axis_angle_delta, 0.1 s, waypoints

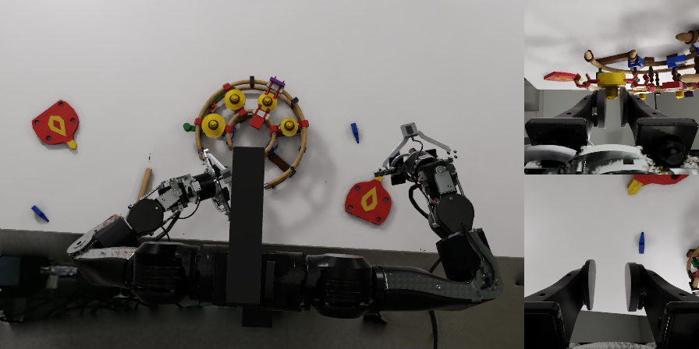R 288 -307 150, 45 11 -89, -26 97 -1, 31. L 228 35 84, 40 -76 -51, 89 45 3, 16. Camera 10 -17 1560, 15 1 -99, 7 -100 0

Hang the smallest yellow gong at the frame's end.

right position: 0.0 0.0 0.0; rotation: 0.28 -0.50 0.82 0.9; gripper: 3.1
left position: 0.2 -0.5 0.1; rotation: -0.30 0.64 0.71 0.6; gripper: 0.0
